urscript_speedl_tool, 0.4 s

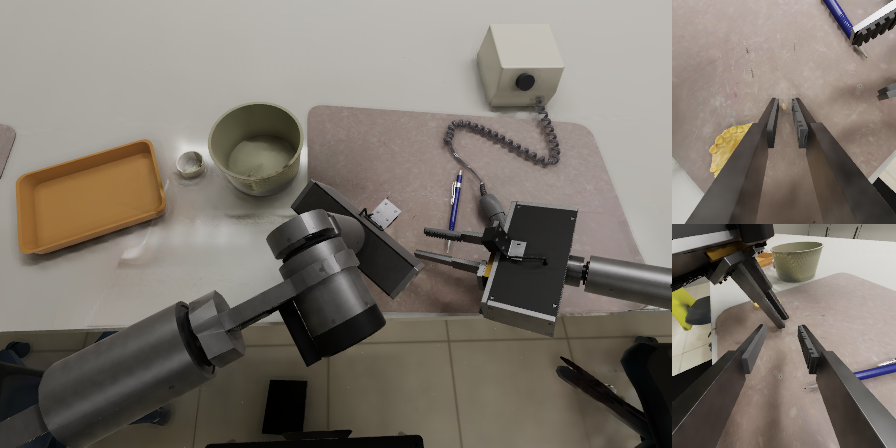R 140 500 195, -81 45 36, 44 8 89, 33. L 78 534 217, 33 88 35, 72 0 -69, 14. Camera 555, 1 91 41, 100 -1 0

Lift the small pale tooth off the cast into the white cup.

speedl(in_tool([0.000, 0.000, 0.000, 0.00, 0.00, 0.00]), a=5) # right
rq_move(164) # right
speedl(in_tool([-0.006, -0.001, 0.009, 0.00, 0.00, 0.00]), a=5) # left
rq_move(217) # left
